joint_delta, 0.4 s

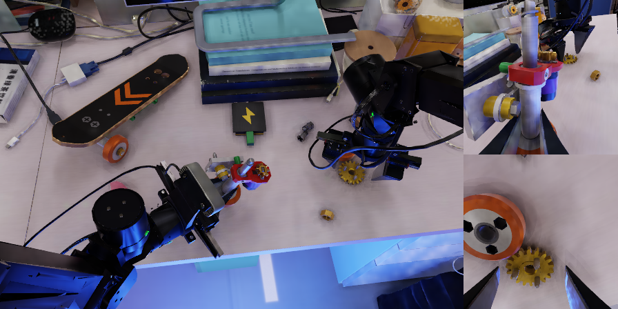R joints 9 112 78 -56 0 38, 349 -239 19, -1 -2 -100, -46 -89 2, 64. L joints -34 109 30 68 24 18, 316 -2 76, 50 -84 -19, -86 -47 -19, 18. Camera 77 17 605, 49 -5 -87, -11 -99 0

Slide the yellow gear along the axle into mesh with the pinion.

R499507490518499503499 L500500500500500500482
